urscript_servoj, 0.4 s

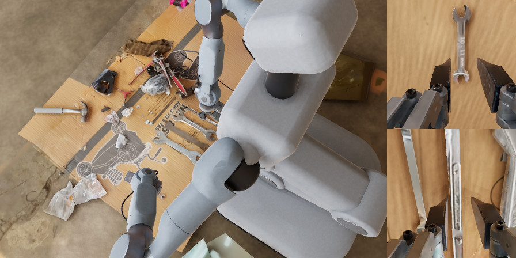R joints 6 81 -120 92 -20 -18 -30, 223 -78 8, 3 3 -100, 1 100 3, 26. L joints 27 -19 64 -101 -115 20 -39, 228 365 67, 0 4 -100, 14 -99 -4, 26. Camera 16 368 1450, 15 -24 -96, -85 -53 0
servoj([0.1080, 1.4169, -2.0965, 1.5994, -0.3443, -0.3121, -0.5276]) # right
rq_move(190) # right
servoj([0.4704, -0.3378, 1.1216, -1.7542, -2.0086, 0.3555, -0.6729]) # left
rq_move(190) # left

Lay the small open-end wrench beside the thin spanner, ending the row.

servoj([0.1132, 1.3443, -2.0203, 1.6569, -0.4259, -0.2934, -0.6140]) # right
rq_move(187) # right
rq_move(193) # left
